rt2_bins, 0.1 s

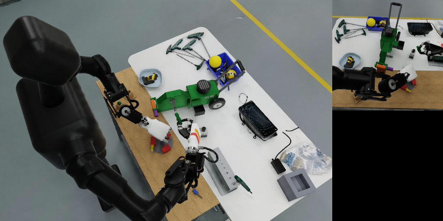R 409 -124 237, -20 98 0, 97 20 -14, 11, tips -40 132 183, -45 168 202, -47 126 145, -65 132 133, -87 137 128. L 335 -89 57, 7 -13 -99, 48 -86 14, 24, tips 36 108 196, 39 168 208, 41 119 149, 61 124 139, 84 127 136. Camera 92 -569 1270, 24 44 -86, 87 -49 0

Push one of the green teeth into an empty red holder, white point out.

0 136 127 121 116 122 134 255 128 128 128 128 128 128 128 128 128 128 128 128 128 128 128 127 128 129 128 128 114 255 128 128 128 128 128 128 128 128 128 128 128 128 128 128 128
